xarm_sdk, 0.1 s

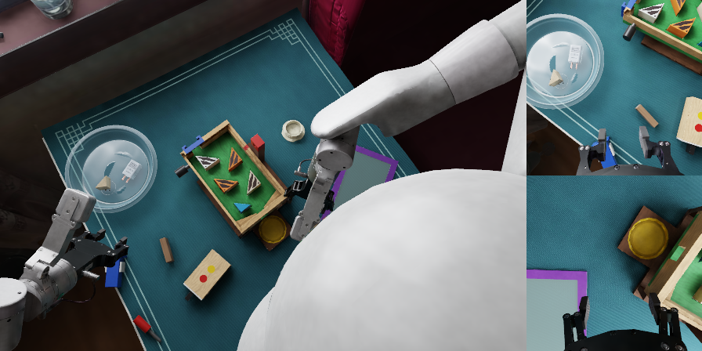R 205 -110 107, -15 20 -97, 75 66 2, 71. L 334 281 196, 32 -38 -87, -77 -64 0, 40. Camera 124 56 916, 22 -14 -97, -52 -86 0
right.set_servo_cartesian([204.8, -109.5, 106.6, 178.6, -14.3, 132.0])
right.set_gripper_position(850)
left.set_servo_cartesian([334.4, 280.6, 195.7, -179.9, -30.0, -50.5])
left.set_gripper_position(483)

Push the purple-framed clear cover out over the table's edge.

right.set_servo_cartesian([178.5, -122.3, 97.3, 179.0, -18.2, 130.9])
left.set_servo_cartesian([334.4, 280.7, 195.7, -179.9, -30.0, -50.4])
left.set_gripper_position(488)
